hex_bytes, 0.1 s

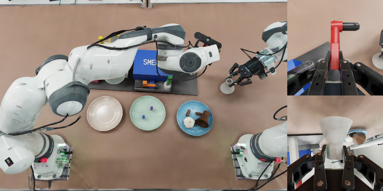R 453 929 414, -73 56 -40, 35 -20 -92, 36. L 280 810 509, 37 75 55, 83 0 -56, 14. Camera 1034, -1 94 34, 100 1 0

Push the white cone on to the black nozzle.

7E57C77C97CB8978ADFEE800800800800800800FF4
